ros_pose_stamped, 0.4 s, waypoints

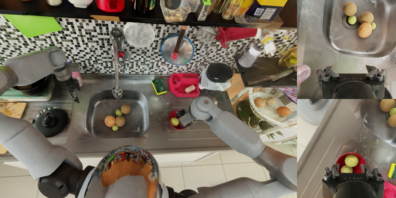R 413 -187 231, 18 11 -98, 66 72 20, 61. L 423 418 203, -6 -20 -98, -92 -37 13, 90. Camera -2 -3 1113, 50 2 -87, 23 -97 11
right_pose: {position: {x: 0.4134, y: -0.1875, z: 0.2310}, orientation: {x: 0.364, y: 0.926, z: 0.082, w: 0.063}}
right_gripper: {position: 0.0612}
left_pose: {position: {x: 0.4226, y: 0.4176, z: 0.2030}, orientation: {x: 0.829, y: -0.550, z: 0.031, w: 0.098}}
left_gripper: {position: 0.0903}

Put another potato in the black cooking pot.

right_pose: {position: {x: 0.4126, y: -0.1853, z: 0.2307}, orientation: {x: 0.360, y: 0.927, z: 0.082, w: 0.062}}
right_gripper: {position: 0.0629}
left_pose: {position: {x: 0.4527, y: 0.3088, z: 0.1471}, orientation: {x: 0.815, y: -0.547, z: 0.114, w: 0.150}}
left_gripper: {position: 0.0900}
